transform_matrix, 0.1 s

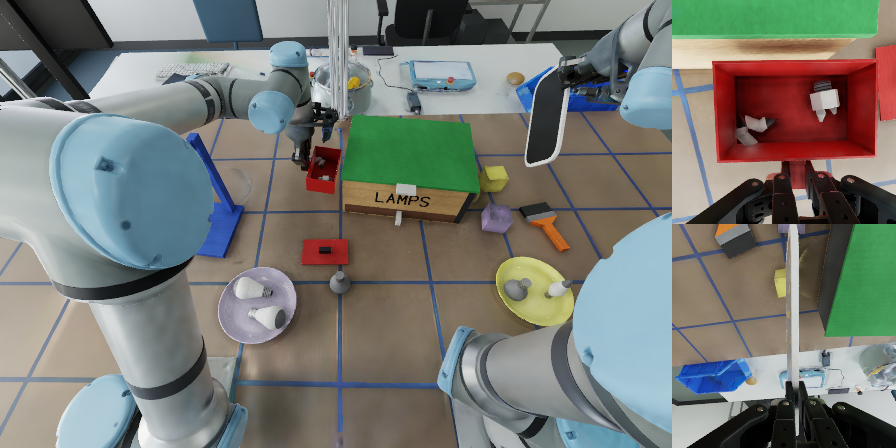R 591 -474 388, 61 -8 -79, 14 99 0, 7. L 612 105 140, 0 0 -100, -99 15 0, 15. Camera 1 -5 750, 55 3 -83, 1 -100 -2
right matrix: -0.781 0.140 0.608 0.591 0.112 0.990 -0.084 -0.474 -0.614 0.003 -0.789 0.388; gripper: 0.007
left matrix: -0.150 -0.989 -0.002 0.612 -0.989 0.150 -0.002 0.105 0.002 0.002 -1.000 0.140; gripper: 0.015

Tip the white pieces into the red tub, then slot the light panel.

right gripper: 0.000
left matrix: -0.150 -0.989 -0.001 0.597 -0.989 0.150 -0.002 0.111 0.002 0.000 -1.000 0.123; gripper: 0.000
